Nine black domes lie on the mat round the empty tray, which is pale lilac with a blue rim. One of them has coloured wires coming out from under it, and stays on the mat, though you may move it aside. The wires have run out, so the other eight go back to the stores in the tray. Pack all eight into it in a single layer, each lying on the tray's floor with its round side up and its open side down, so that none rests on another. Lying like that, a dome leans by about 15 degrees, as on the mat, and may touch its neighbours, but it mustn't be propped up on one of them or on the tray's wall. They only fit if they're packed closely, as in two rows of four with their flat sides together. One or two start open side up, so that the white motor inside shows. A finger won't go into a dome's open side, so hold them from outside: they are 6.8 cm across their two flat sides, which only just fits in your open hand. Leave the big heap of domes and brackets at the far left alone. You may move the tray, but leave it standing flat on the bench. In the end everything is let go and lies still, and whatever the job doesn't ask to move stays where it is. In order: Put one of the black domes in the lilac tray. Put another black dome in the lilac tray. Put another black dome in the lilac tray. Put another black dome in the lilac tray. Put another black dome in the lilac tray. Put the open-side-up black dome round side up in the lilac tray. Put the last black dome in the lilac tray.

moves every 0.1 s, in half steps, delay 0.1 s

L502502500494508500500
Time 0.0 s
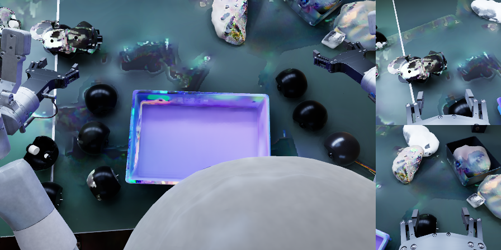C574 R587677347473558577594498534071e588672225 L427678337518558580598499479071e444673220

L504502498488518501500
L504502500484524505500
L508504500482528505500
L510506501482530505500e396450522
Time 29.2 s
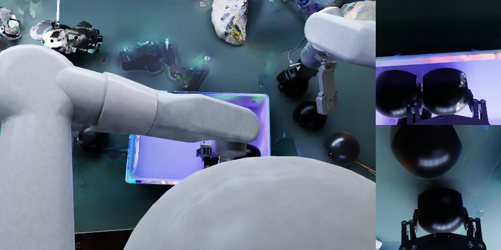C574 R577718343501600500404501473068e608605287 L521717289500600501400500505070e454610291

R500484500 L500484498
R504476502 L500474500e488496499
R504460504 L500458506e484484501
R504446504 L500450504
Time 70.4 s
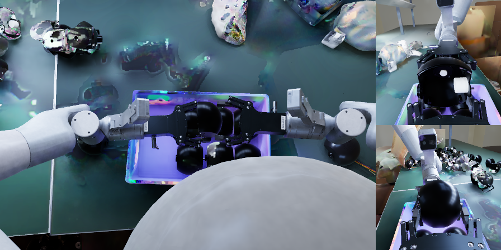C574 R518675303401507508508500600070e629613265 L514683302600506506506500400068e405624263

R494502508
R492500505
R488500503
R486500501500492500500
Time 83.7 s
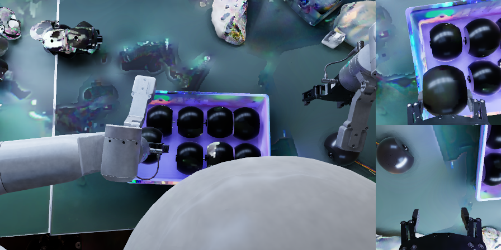C574 R583684315499600501400499510070e632590260 L478697292503597525599500489068e400616260

R542492507500502498500 L514502495500496500490
R542492505 L512504493e515490523
R540494504 L512504493498498500490e514484525
R534496504 L508502497
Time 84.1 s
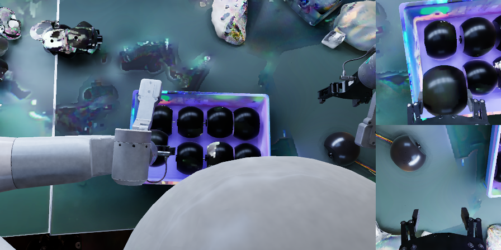C574 R590683316499600500401499510070e635591255 L481698290503597525600499492068e403616263

R528496504500502498500 L506502498500498502490
R520496503
R518498503 L502502496500498500490e507484512
R518498501 L502504494e507480514
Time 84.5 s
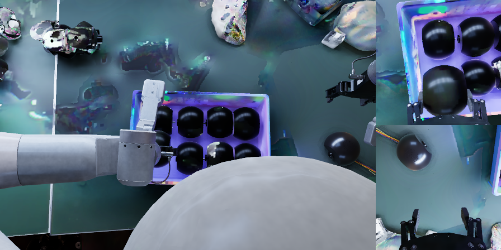C574 R594682316499600500401499511070e636592253 L482698290502597524600500493068e405615266

R520498501 L502500496500498502490
R520496503 L502500496
R520496503 L504502496500498500490
R518498503 L502502496
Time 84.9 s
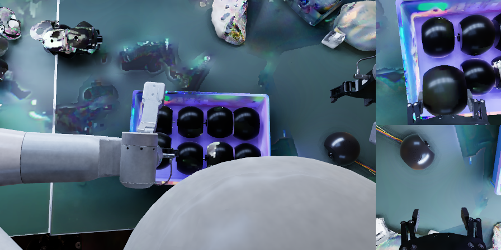C574 R596682316499600500401499511070e636592251 L483699289501597524600500495068e406613268

R514500503 Le505486508
R510500503 Le505486508
R508500502
R508500502
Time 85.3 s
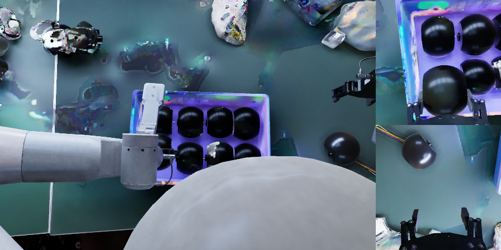C574 R597682316499600500401499511070e637592251 L483699288501597524600500496068e407612269

R506500502
R504498502
hold
hold
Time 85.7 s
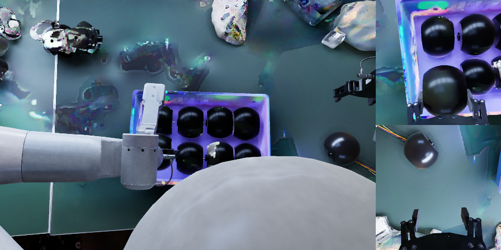C574 R598682316500600500401500511070e637592251 L483699288501597524600500495068e407612269

hold
L498512500
L494524498
L492544496
L492556496
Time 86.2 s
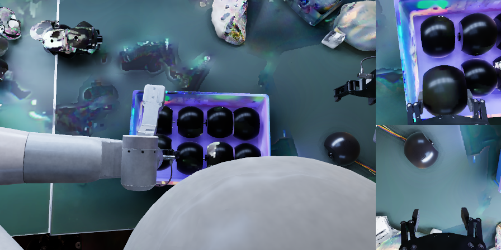C574 R598681316500600500401500511070e637592251 L483702289501597525600500495068e407613269

L496552494
L498542496
L498534498
L498530498e509504509
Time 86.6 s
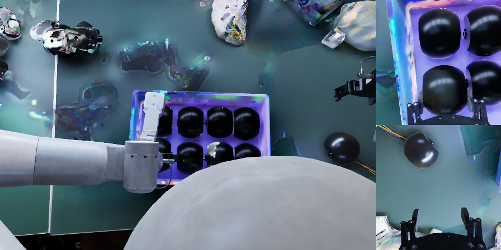C574 R598681316500600500401500511070e637592251 L482711288501597525600500495068e408617269

L500526498e509502509
L498522502
L498516502
L498512498
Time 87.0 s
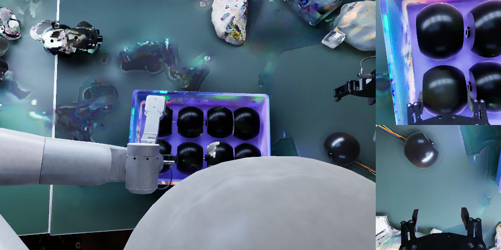C574 R598681316500600500401500511070e637592251 L482715288501597524600500495068e410618270

L500508500500500500514
L500506500
hold
hold
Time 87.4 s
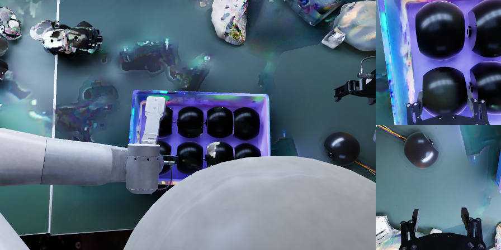C574 R598681316500600500401500511070e637592251 L482717288501597524600500495070e410619271

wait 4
L500496500
L500492500
L500482500
L500474502
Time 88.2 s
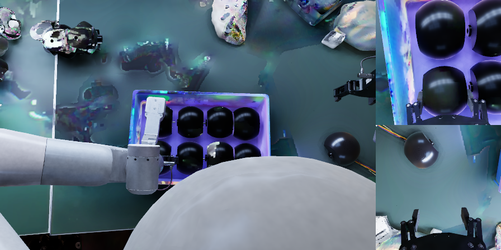C574 R598681316500600500401500511070e637592251 L482716288501597524600500495070e410618270

L500460502
L500448502e490466499
L496446508498512500500e484456493
L489448511496522500500
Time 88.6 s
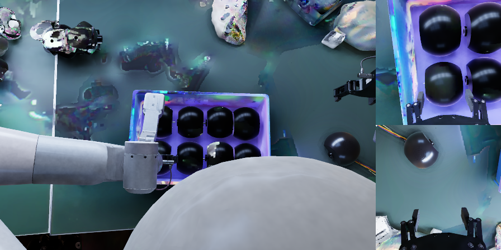C574 R598681316500600500401500511070e637592251 L482709287501597523600500493070e408613269

L471448522496528500500
L456446529494534502500
L444450535494532502500
L442458538496532502500
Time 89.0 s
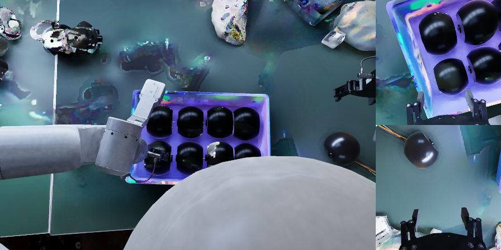C574 R598681316500600500401500511070e637592251 L476699290506599516595499470070e401604263

L460474530500518502500
L460476528498518504500
L448472527494530504500
L460476530498518502500
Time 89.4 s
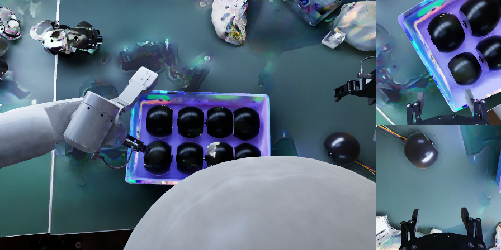C574 R598681316500600500401500511070e637592251 L466693295507599511587499451070e396598256

L460476528498518504500
L450470529496530504500
L460476526500518502500
L465480522498516504500
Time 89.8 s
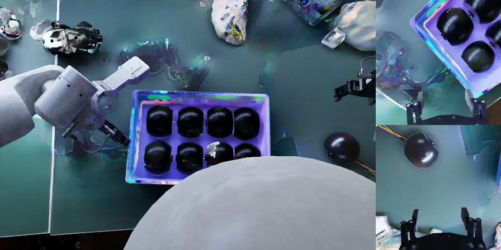C574 R598681316500600500401500511070e637592251 L458689299506600506577499437070e394597252

L463480520496524504500e504462500
L462476526498520504500
L473482516500510504500
L481486513500512504500
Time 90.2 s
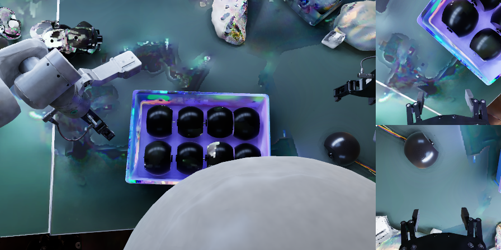C574 R598681316500600500401500511070e637592251 L451685303505600503567499426070e395591251

L479488511498518504500e514456507
L481488513498516504500e515450509
L479486515500512504500
L485490509500508502500
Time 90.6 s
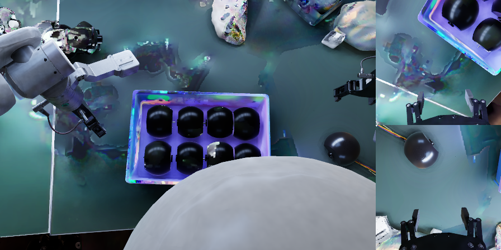C574 R598681316500600500401500511070e637592251 L447683305503600501558499419070e397585253

L492494505
L494494506500508502500
L492492507500512502500
L489492509500512504500
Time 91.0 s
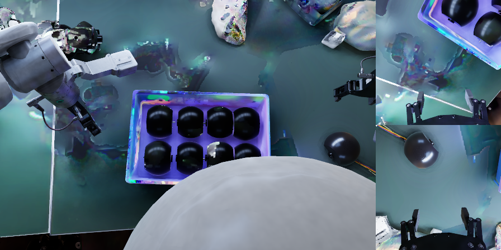C574 R598681316500600500401500511070e637592251 L445683306502600500554499416070e397583253

L490492507500512504500
L494494506500506502500
L498496504
hold
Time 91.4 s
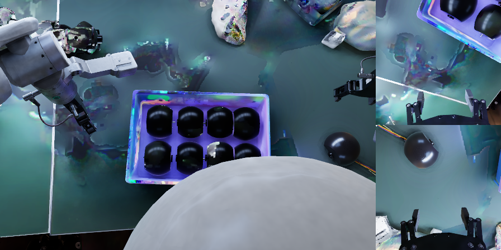C574 R598681316500600500401500511070e637592251 L443682307500600499548500412070e399580254

hold
hold
hold
hold
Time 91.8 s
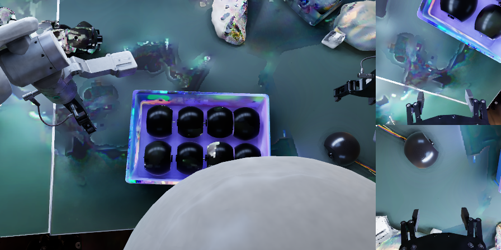C574 R598681316500600500401500511070e637592251 L443682307500600499548500412070e399580254

hold
hold
hold
hold
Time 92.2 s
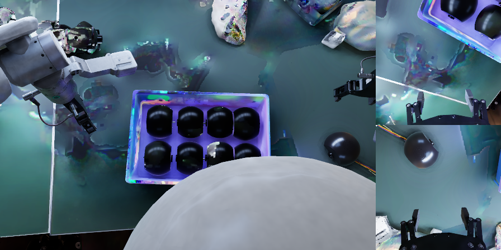C574 R598681316500600500401500511070e637592251 L443681307500600500548500412070e399580254

hold
hold
hold
hold
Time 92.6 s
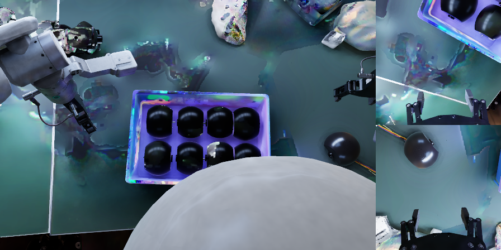C574 R598681316500600500401500511070e637592251 L443681307500600500548500412070e399580254

done
